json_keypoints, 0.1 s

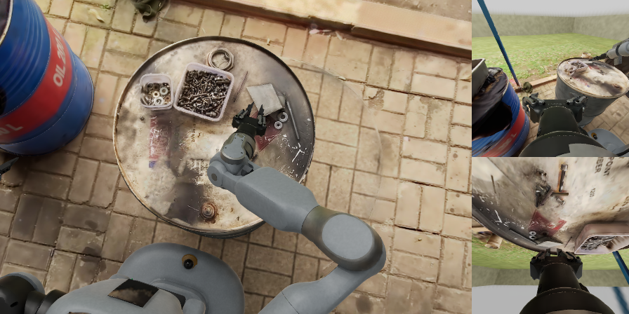R 629 -100 56, 77 -1 -64, 1 100 0, 21. L 299 466 185, 76 -31 -57, -37 -93 1, 102. Camera 237 -169 1327, 18 6 -98, 31 -95 0
{"right": {"points": [536.5, -99.6, 132.2, 628.9, -121.0, 56.0, 629.2, -79.8, 55.9]}, "left": {"points": [208.3, 502.8, 254.3, 277.0, 409.4, 186.0, 321.8, 522.7, 184.6]}}

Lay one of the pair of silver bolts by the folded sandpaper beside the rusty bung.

{"right": {"points": [510.4, -97.0, 151.7, 579.4, -117.0, 53.6, 580.1, -77.0, 54.1]}}
